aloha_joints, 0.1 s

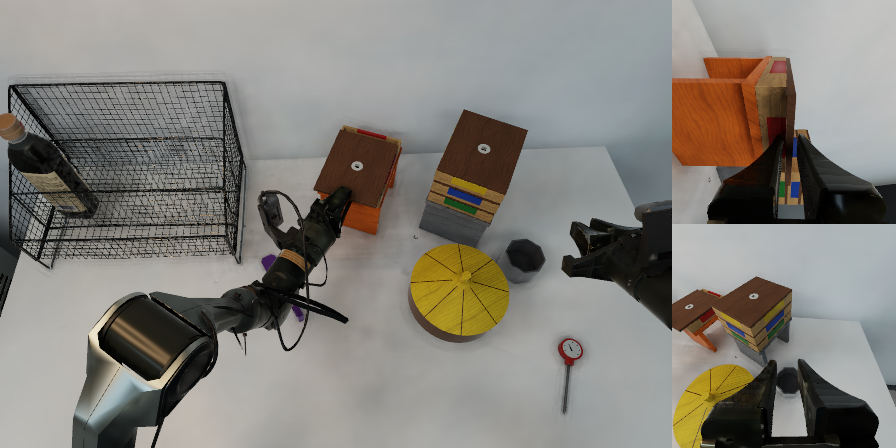R joints -28 59 -40 56 35 -71, 313 -338 248, 84 9 -53, 11 -99 0, 21. L joints -35 124 -58 -2 -64 -92, 454 -19 138, 82 -57 1, -1 0 100, 12. Camera 25 15 792, 50 -3 -87, -5 -100 0
[-0.616, 2.161, -1.009, -0.027, -1.117, -1.607, 0.12, -0.495, 1.021, -0.692, 0.984, 0.607, -1.238, 0.21]

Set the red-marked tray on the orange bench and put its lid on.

[-0.617, 2.157, -1.010, -0.028, -1.107, -1.611, 0.28, -0.495, 1.021, -0.692, 0.984, 0.608, -1.238, 0.21]
